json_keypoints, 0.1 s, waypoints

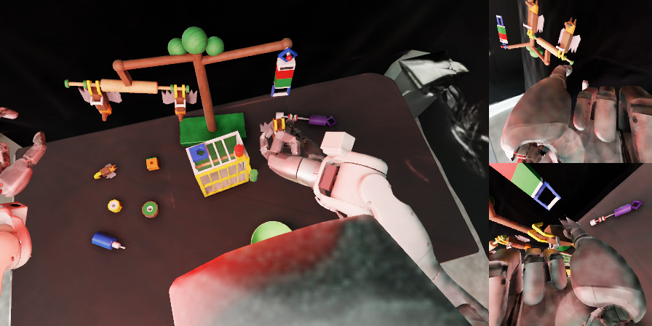R 471 -123 211, 98 -10 -20, -9 -99 6, 21, tips -42 -82 196, -39 -110 196, -23 -78 100, -3 -80 92, 15 -86 82. L 543 345 322, 74 -55 -38, 66 54 51, 42, tips -46 76 196, -45 127 198, -19 78 98, 0 79 93, 19 85 82. Camera 190 34 806, 35 -10 -93, -27 -96 0
{"right": {"points": [353.6, -111.9, 235.1, 472.3, -103.2, 209.8, 468.8, -143.7, 212.3], "thumb": [-42.3, -82.3, 195.6], "index": [-39.0, -109.9, 195.9], "middle": [-22.8, -78.1, 100.2], "ring": [-2.8, -80.0, 92.2], "little": [15.1, -86.1, 81.6]}, "left": {"points": [454.2, 411.5, 367.3, 564.1, 362.3, 337.7, 522.9, 328.7, 305.8], "thumb": [-46.0, 76.5, 196.0], "index": [-45.0, 127.1, 197.5], "middle": [-19.0, 78.3, 98.3], "ring": [0.5, 79.3, 92.5], "little": [19.0, 85.3, 81.7]}}

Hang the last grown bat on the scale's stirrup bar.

{"right": {"points": [380.0, -117.1, 239.1, 493.6, -127.2, 200.4, 490.0, -146.9, 200.2], "thumb": [-42.3, -82.2, 195.7], "index": [-38.9, -109.8, 195.9]}, "left": {"points": [454.7, 412.1, 367.1, 564.9, 362.8, 338.0, 522.5, 328.3, 305.4], "thumb": [-45.8, 77.0, 195.9], "index": [-44.6, 125.9, 197.3]}}
